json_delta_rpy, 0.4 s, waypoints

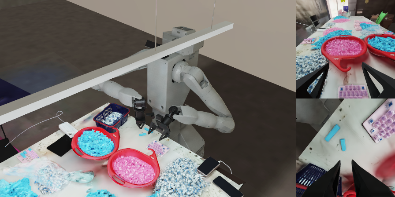R 357 46 95, -1 0 -100, 66 75 -1, 29. L 442 254 188, 93 1 -36, 0 -100 -3, 89. Base. Head 0 55. Camera 1411 1083 1344, -61 -56 -56, -67 74 0

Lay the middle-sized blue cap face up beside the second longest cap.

{"right": {"position": {"x": 89.0, "y": -22.3, "z": 54.1}, "rotation": {"roll": -0.1, "pitch": 0.1, "yaw": -14.2}, "grip": 0.34}, "left": {"position": {"x": 0.0, "y": 0.1, "z": 0.1}}}
